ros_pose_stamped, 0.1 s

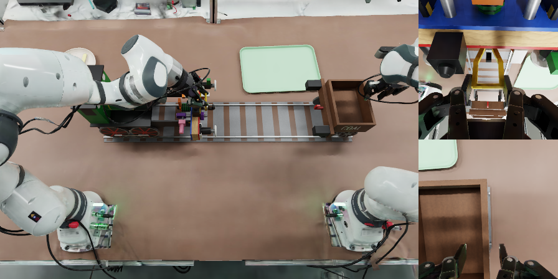R 382 -588 220, 0 0 -100, 0 -100 0, 45. L 387 42 214, -2 -57 -82, 100 0 -2, 42. Camera -92 21 1039, 35 1 -94, 0 -100 -1
right_pose: {position: {x: 0.3820, y: -0.5883, z: 0.2197}, orientation: {x: 1.000, y: -0.001, z: -0.001, w: 0.002}}
right_gripper: {position: 0.0454}
left_pose: {position: {x: 0.3868, y: 0.0423, z: 0.2137}, orientation: {x: 0.671, y: 0.679, z: -0.219, w: 0.203}}
left_gripper: {position: 0.0421}

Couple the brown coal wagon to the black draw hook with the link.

right_pose: {position: {x: 0.3828, y: -0.5901, z: 0.2064}, orientation: {x: 1.000, y: -0.001, z: -0.002, w: 0.002}}
right_gripper: {position: 0.0343}
left_pose: {position: {x: 0.3868, y: 0.0425, z: 0.2137}, orientation: {x: 0.671, y: 0.679, z: -0.219, w: 0.203}}
left_gripper: {position: 0.0021}
